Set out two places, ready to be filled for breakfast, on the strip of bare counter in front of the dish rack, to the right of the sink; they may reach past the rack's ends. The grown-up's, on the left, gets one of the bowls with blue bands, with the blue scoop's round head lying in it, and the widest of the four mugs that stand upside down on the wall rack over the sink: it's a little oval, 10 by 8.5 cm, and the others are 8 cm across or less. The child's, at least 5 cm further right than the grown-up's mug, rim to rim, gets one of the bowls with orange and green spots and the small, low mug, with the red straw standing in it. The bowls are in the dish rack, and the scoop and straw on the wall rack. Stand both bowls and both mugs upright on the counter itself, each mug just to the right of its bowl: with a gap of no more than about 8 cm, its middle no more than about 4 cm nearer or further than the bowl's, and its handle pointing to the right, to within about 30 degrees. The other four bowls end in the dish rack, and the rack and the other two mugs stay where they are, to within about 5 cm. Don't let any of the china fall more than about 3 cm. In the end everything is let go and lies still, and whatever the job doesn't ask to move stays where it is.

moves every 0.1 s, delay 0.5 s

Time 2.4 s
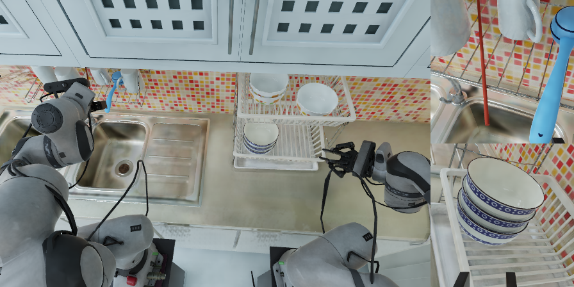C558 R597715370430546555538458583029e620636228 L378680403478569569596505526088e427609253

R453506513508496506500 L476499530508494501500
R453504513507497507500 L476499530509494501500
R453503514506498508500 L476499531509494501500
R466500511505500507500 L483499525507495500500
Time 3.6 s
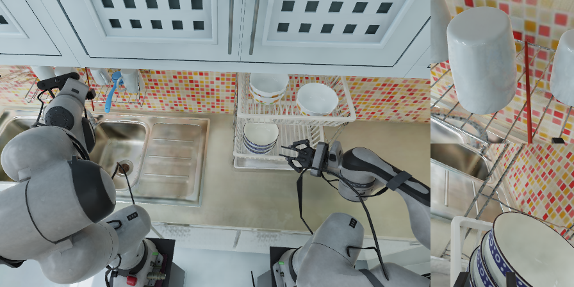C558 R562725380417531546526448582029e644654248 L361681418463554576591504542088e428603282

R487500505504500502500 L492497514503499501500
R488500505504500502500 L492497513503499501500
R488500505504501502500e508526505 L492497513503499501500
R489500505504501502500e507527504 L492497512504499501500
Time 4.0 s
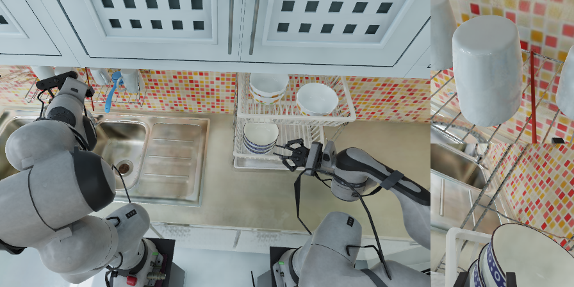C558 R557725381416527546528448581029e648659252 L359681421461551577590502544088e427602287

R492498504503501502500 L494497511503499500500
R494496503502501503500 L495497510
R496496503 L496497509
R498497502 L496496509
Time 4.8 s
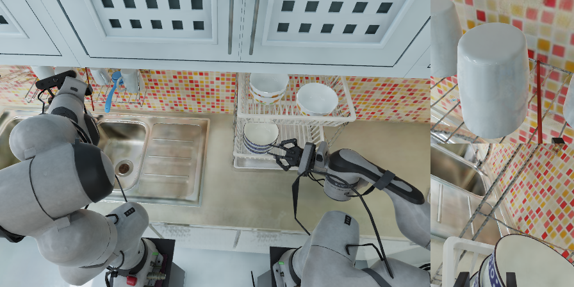C558 R551726383415525546527446579029e651666256 L356681423459549577589501546088e425603291

R498498500
R499499500
hold
hold
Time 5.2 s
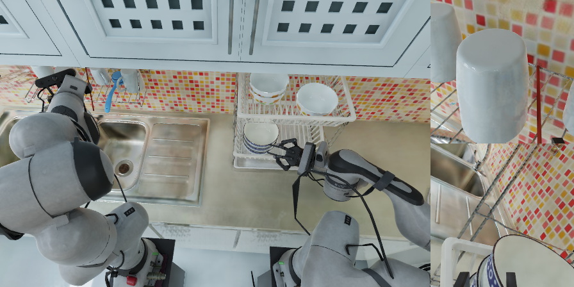C558 R551726383415524547528446579029e651667256 L356680425459548578589500547088e424603292

hold
hold
hold
hold
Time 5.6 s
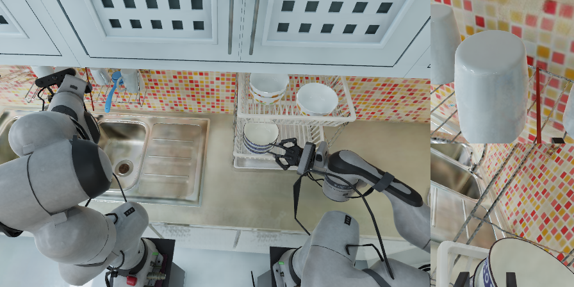C558 R551725384415522547529446579029e651669256 L356680426459547578589500546088e423603293

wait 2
R493503502 L492500508501502501500
R486505506 L484500518501504501500
R479507509 L478502527501505501500
R475507512 L475505534502505500500
R474506514 L478508539502504499500
R475505516 L482509542502503498500
R481503516 L484509542501502498500
R486502515 L484507542
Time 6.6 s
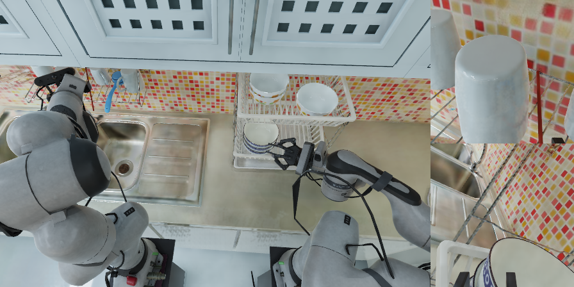C558 R549726384415523548529445579029e652669258 L354679427460546579589501545088e422603294

R490502513 L485507538
R492501512 L486507534
R492501511 L487507530
R492501511 L488507526
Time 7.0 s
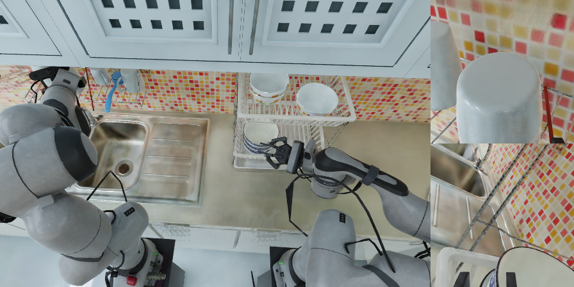C558 R541729387415525546527445579029e654671268 L348680435461546580590501543088e414604301

R494501509 L491506519
R496501508 L494506514
R499500506 L496505509
R500500506 L498505506
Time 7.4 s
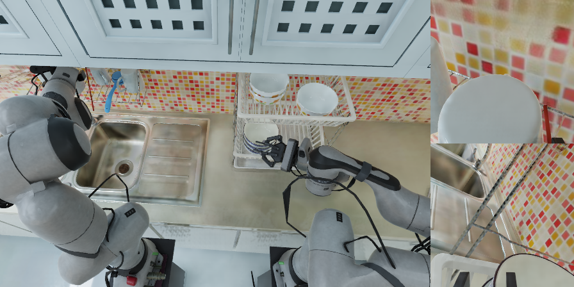C558 R538729389415525547527445579029e654674274 L344681444462544581591500542088e408607308

R501500505500501502471 L498504504498501499460
R501500505500501502471 L499504504498501499460
R501500504500501501474 L499503504498501499460
R500499503500500501483 L499503503499500499460
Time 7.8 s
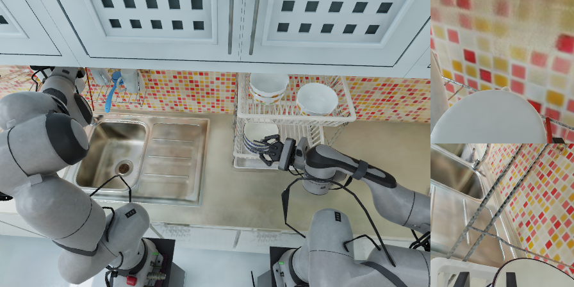C558 R536730390415524547528445579029e655676277 L342681449462544582591500542088e405609312

R498489499507499501489 L500497501499500500460
R497478496513498501489 L501492500500500500460
R496467494519497501489 L501486498
R496458491523497501490 L501480497
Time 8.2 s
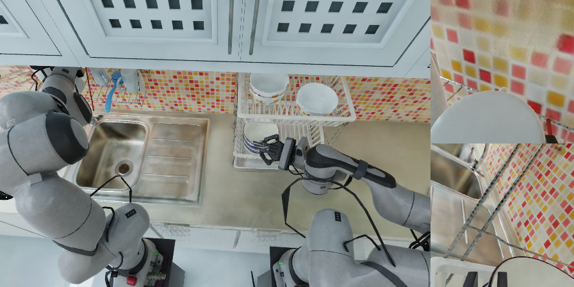C558 R536730391415524547529446579014e655677277 L342681449462545581591500542080e405609312

R497462491519497502490e501527471 L501480496
R499469491514498502490e500521474 L501480495
R500479491508499502490 L501481494
R499486491505499502490 L501482494
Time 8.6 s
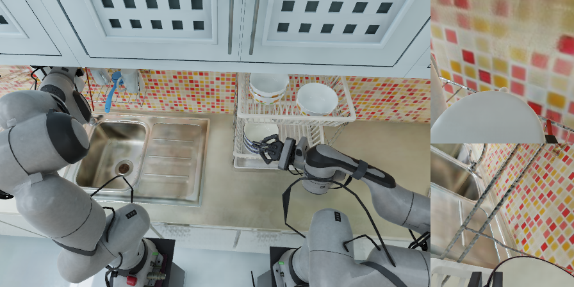C558 R535729391415522547528443577011e655679277 L342681450463546581591500542080e405609312

R499488492503498501490 L501483494
R499489492503498501490 L501483494
R500491493 L501485494
R501493495 L502490495
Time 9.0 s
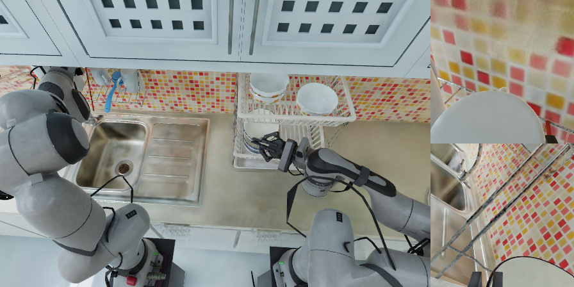C558 R535722391414515549527431568011e655684273 L342681451463547580591501541080e405609312

R501496497 L503496496
R500498499 L504502497
L503505498
L502504499
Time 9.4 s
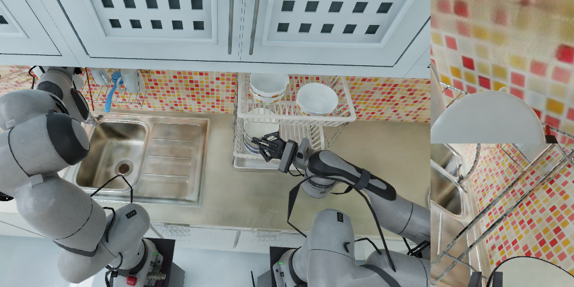C558 R534720390414513549527430566011e655686271 L341678451463546581591500541080e406608311

L500502500
hold
L499498501
L499498502
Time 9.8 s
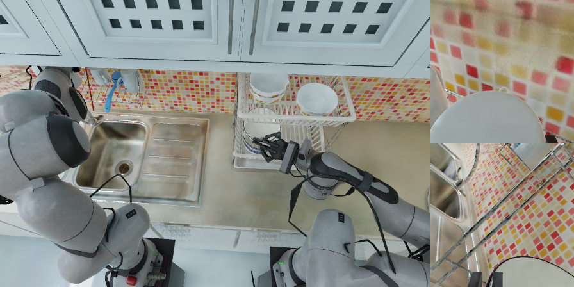C558 R535719389413512549527429565011e655686269 L342676449462545581591500542080e407607309

L499498502
L499498502
L499498502
R500502501 L499498502
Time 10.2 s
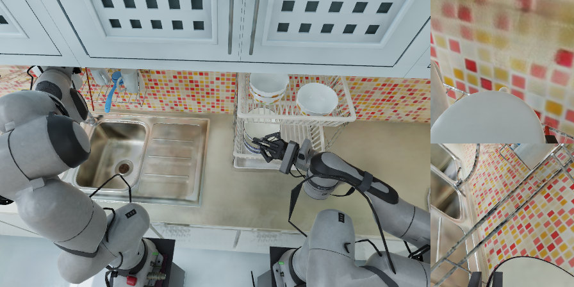C558 R535719389413512549527429565011e655686269 L342677449463546581591500542080e407607309

R500502501 L499498502
R501502502 L499498502
R501502502 L499499502
L500499502
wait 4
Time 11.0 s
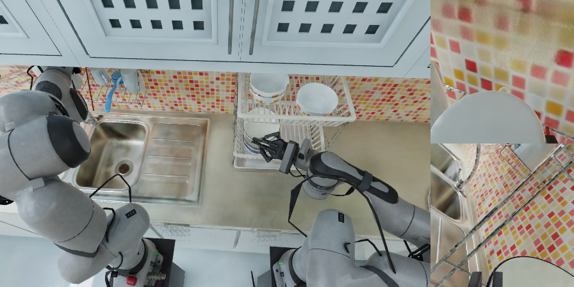C558 R534718389413512548527429565011e655686269 L342677449463546581591500542080e407607309

hold
R502498485499494500490 L504501489499500499490
R503496470499488500490 L509502478
R506494458500483500490 L513502466
R512493452500481500490 L515502455497498499490
R513496448499481499490 L518502448497498499490
R512498447499480498490e492483460 L520501446497498499490
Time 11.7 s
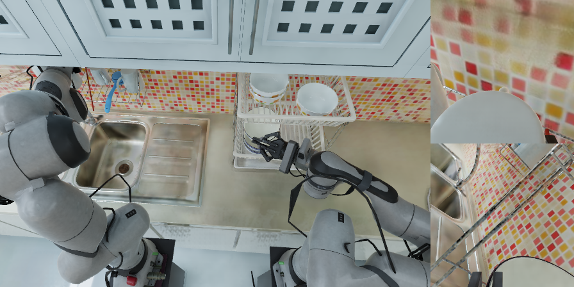C558 R534719389413512548526429565011e655686269 L342676449463545581591500542080e407607309

R506504447498480497490e493484471 L521501445497498499490
R502508449497481497490 L518502444497497499490
R497515452496482496490 L518502444497497499490
R494520454495483495490 L520503445497497498490
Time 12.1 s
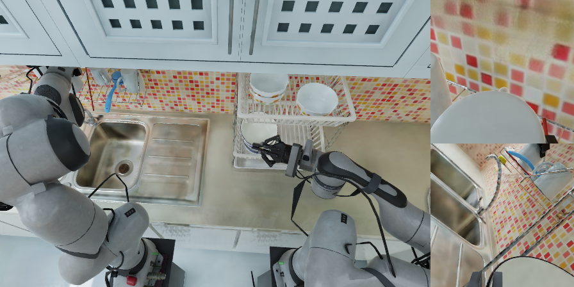C558 R534716379406509533517429569011e654683262 L344676444463546581591500541080e409606305

R490527457494485494490 L521503446497498498490
R488533460494486493490 L521503447497498498490
R485537462493488493490e503489518 L522504448495497497490
R483538463493488492490e503492522 L524506449494496496490
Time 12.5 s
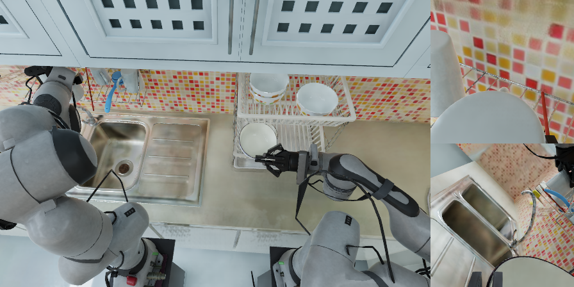C558 R535716364401510513502430571011e652679254 L348676432463547580591500542080e416603296

R481538465493489493490 L528507451492495494490
R481536466493490494490 L532508453491495493490
R480537468493491494490 L535510456489494492490
R481539471493492494490 L538511459487494490490
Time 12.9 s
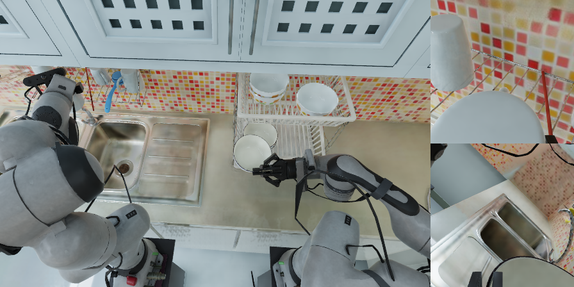C558 R531722353401516498488434574011e652675255 L352676420463548579591500542080e422602286

R480541476494493494490 L539513461486493489490
R480543479495494495490 L539513463486493488490
R479544484495495496490e500516546 L539514464486493488490
R478545488496496497490e498523546 L539515464486493488490
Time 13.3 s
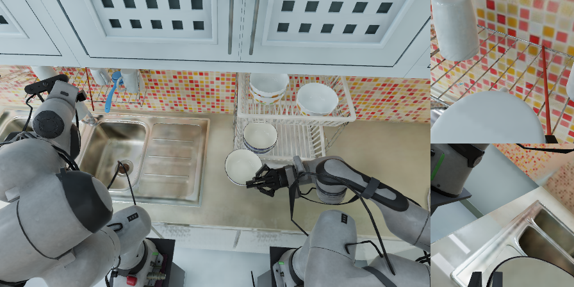C558 R525732344403521485475439575011e653673263 L358677410462555575589500546080e429604273

R480541493497497498490 L540516465486493488490
R480537497497498500490 L541516467486493488490
R485530500 L541516468486492488490
R491525502 L541515470486492487490
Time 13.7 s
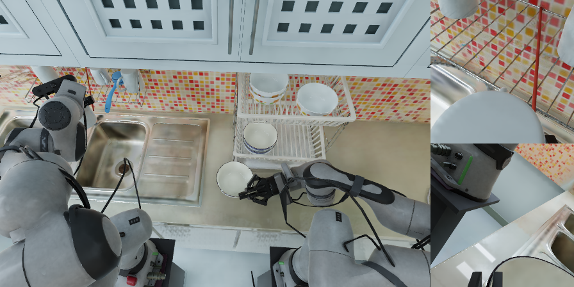C558 R519743337406524476466445576011e654673275 L368680402463567564586499551080e434607259

R495516503 L541513472486491487490
R498509503501503502490 L541512473486491487490
R499504503501503502490 L542512475486491486490
R499502502501502502490 L542512476487490486490
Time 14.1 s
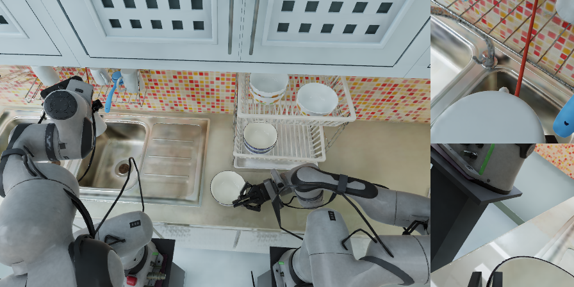C558 R513755333408527470460449576011e654678288 L378683393467578552582497556080e435611250

R500502502501502502526 L543511477487489485490
R500502501501502501526 L543511477487489485490
R505487499501502501525 L542510479488489486490
R510474496501502501517 L540510481489489486490
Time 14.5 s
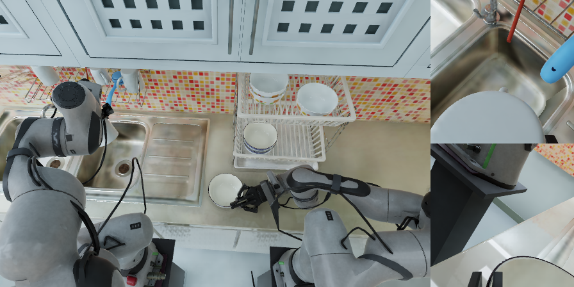C558 R512760333409526469460450577011e653682292 L389686386472587540577495564080e435614246

R513468494501501500508e506482463 L534509485490491488490
R515458495497502499500 L533509486490491488490
R516455497492503496500 L533509487490490488490
R515458499490503494500 L532509488491490489490
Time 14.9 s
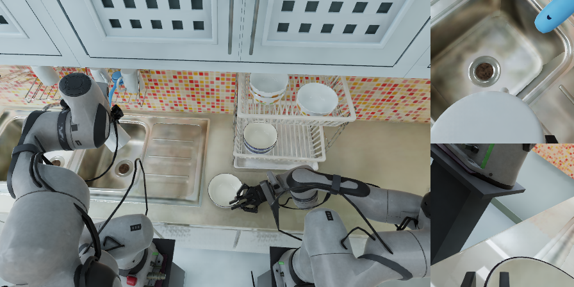C558 R511760334408525470461450577024e653682291 L399689381480594528569493572080e435614245

R513457501486503493500 L533508488491490488490
R511458503483504492500 L534508488491489488490
R510459505481504492500 L534507488491489488490
R506459506481505491500 L535507489491489488490
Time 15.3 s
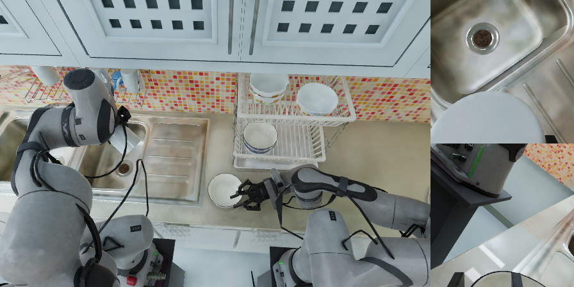C558 R513751335406523473465447577037e654681284 L408691377488597521561491578080e434614245

R502459506482505490500 L535507489491489488490
R499459506482506490500 L535507489492489488490
R492461504484506489500 L535507489492489488490
R486463504486507489500 L536507488492489488490
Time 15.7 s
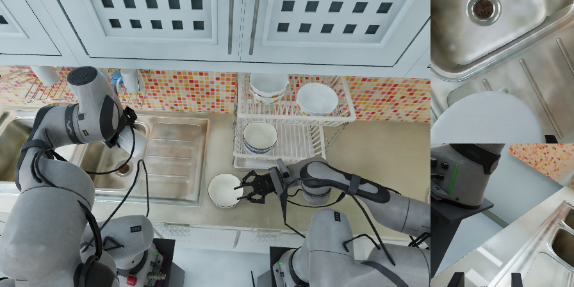C558 R516738340405523477469456584037e655676276 L415693375496599515552489585080e434613246

R481465504488507488500e492468506 L536506488491489487490
R474468503490507488500 L536506488491489487490
R469470503492507487500 L537506488491488487490
R467474502493507487500 L535506488492489488490
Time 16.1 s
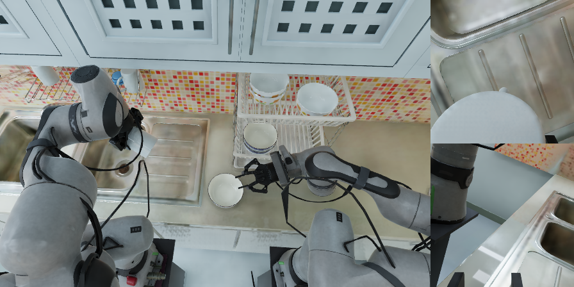C558 R516724346405525480473471592037e654670274 L423695374504599511541488591080e433612248

R463478501495506487500 L537507487492488487490
R461481501496506486500 L539507486491488487490
R465487499496505487500 L535508486492489488490
R465488499496505487500 L535509485492489488490
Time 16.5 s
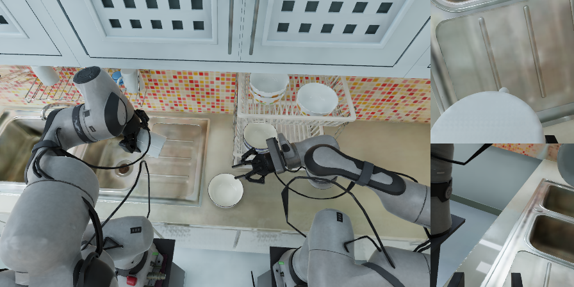C558 R512711350406530485479480596037e653665275 L432696372513599508528489595080e433612248

R466489500496505487500 L534509485492489488490
R468489502497505487500 L533509485492490488490
R476496501497503489500 L525507486494493491490
R478499501497503490500 L522507487494494492490
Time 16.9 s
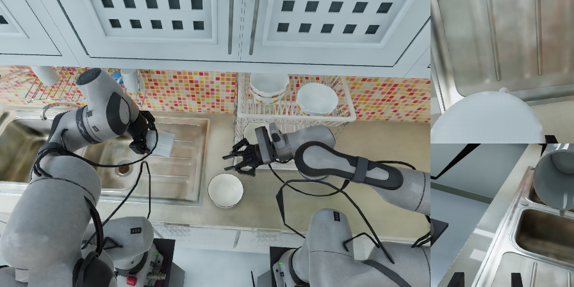C558 R503700353408538492485484597037e650657282 L440697371523597506515490598080e432611249

R481500501497503491500 L521506488495495493490
R481498500497502492500 L520506488495495493490
R481498499497502493500 L519505489496496494490
R482500498497502494500 L517505489496496495490
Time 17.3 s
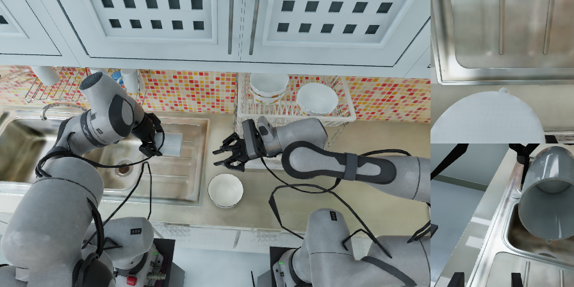C558 R495694355411545496489486598037e645647288 L448698369532595504504494600080e432611249

R483501497497502494500 L516505490497497495490
R484501496498501494500 L515505490497497495490
R484501496498501494500 L515504490497497495490
R484501496497501494500 L514504491498497495490
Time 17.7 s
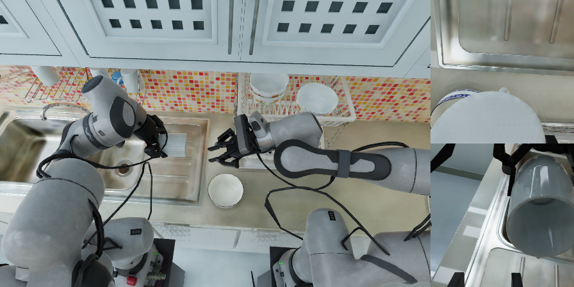C558 R491691357413549499491487599037e641641290 L452699368536593503498497600080e431611249

R486503495497501495500 L512504491498498496490
R487505494497500496500 L510504492498499497490
R489506493497500496500 L508503492
R490506493497500497500 L508503492
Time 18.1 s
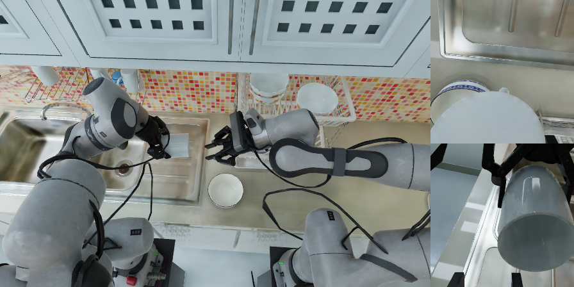C558 R489689358414552500492487599037e638637292 L455700367539592503495499600080e431611249

R491506493497500497500 L508503492
R491505492497500497500 L508503492
R492505493498500497500 L506503493
R494504496 L504501495
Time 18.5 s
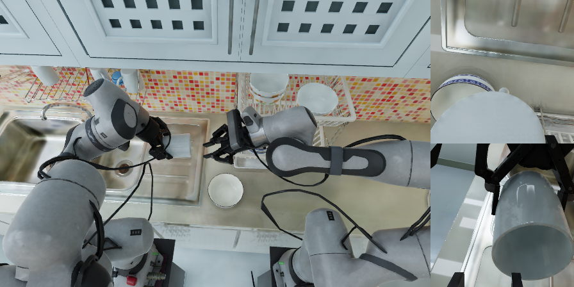C558 R487688358415553501493487599037e636635292 L456700367541591503493500600080e431611249

R497503499 L502500496
L501499498
hold
R501498501
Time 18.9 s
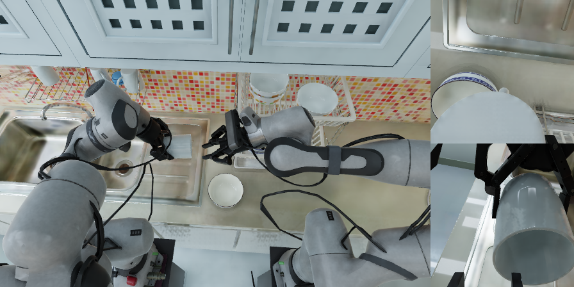C558 R486689357416554500493489599037e635633293 L457700366542591502493501600080e431611248

R501498500
R501498499
R501499499
R501499499
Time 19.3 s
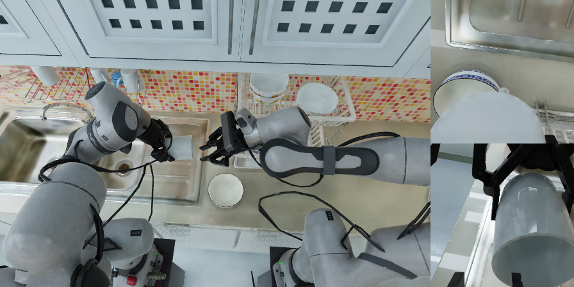C558 R484690357417556500493490599037e633631293 L458701365542591502493501600080e431612247

R501499499
R501499499
R501499499
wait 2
R501501499
R501502499
R501502499
